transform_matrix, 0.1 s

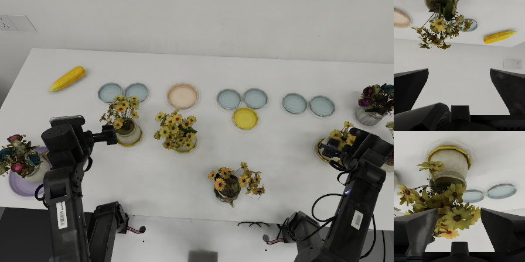R 250 -438 164, 63 -25 -73, 39 92 2, 57. L 234 352 265, 83 16 -54, -19 98 0, 87. Camera -87 22 889, 46 2 -89, 5 -100 0
right matrix: -0.670 0.386 0.634 0.250 0.295 0.922 -0.250 -0.438 -0.681 0.020 -0.732 0.164; gripper: 0.057
left matrix: -0.525 -0.192 0.829 0.234 -0.105 0.981 0.161 0.352 -0.844 -0.002 -0.536 0.265; gripper: 0.087

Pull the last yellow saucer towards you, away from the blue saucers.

right matrix: -0.673 0.389 0.629 0.235 0.296 0.921 -0.252 -0.432 -0.678 0.017 -0.735 0.182; gripper: 0.058
left matrix: -0.525 -0.192 0.829 0.234 -0.105 0.981 0.160 0.352 -0.844 -0.003 -0.536 0.265; gripper: 0.088
